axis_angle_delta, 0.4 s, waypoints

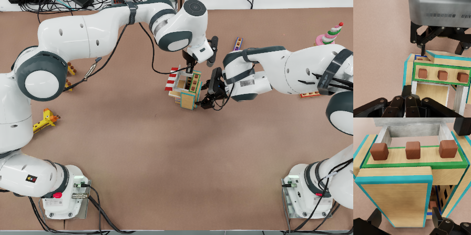R 386 -69 64, 15 71 -69, 97 -24 -3, 82. L 466 -28 176, 2 -1 -100, -98 18 -3, 1. Camera -89 23 1038, 35 1 -94, 0 -100 -1

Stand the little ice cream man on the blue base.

right position: -0.2 -3.4 3.0; rotation: 0.77 0.06 0.64 0.6; gripper: 8.1
left position: 0.0 3.0 4.9; rotation: 0.15 0.19 0.97 5.3; gripper: 4.1
